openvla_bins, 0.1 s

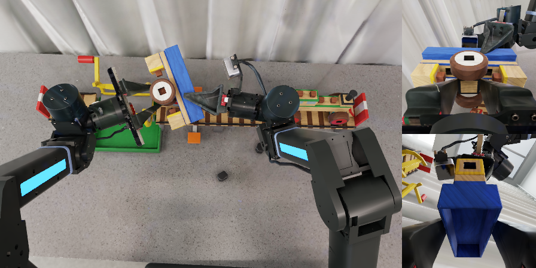R -24 -77 631, -99 -15 -2, 1 6 -100, 52. L -87 -83 630, 91 -36 22, 37 93 2, 31. Camera 845, -1 -33 -94

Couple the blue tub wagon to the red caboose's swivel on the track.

126 131 128 129 128 125 35 129 129 127 128 126 126 0
